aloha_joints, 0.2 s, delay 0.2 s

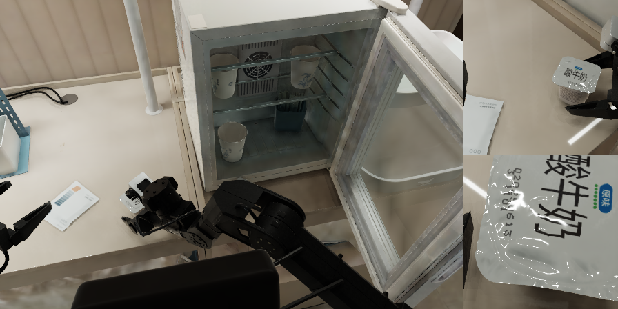R joints 46 157 -85 -38 -5 4, 446 105 32, 67 55 -50, 63 -78 0, 84. L joints 7 99 -18 -64 -44 9, 344 256 260, 78 -59 -20, -60 -80 0, 91. Camera -50 -19 731, 66 -14 -74, -20 -98 0
[0.125, 1.733, -0.309, -1.119, -0.764, 0.151, 0.99, 0.803, 2.736, -1.490, -0.663, -0.081, 0.062, 0.92]

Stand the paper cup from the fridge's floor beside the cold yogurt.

[0.125, 1.733, -0.309, -1.119, -0.764, 0.151, 1.00, 0.806, 2.601, -1.240, -0.782, -0.092, 0.063, 0.92]
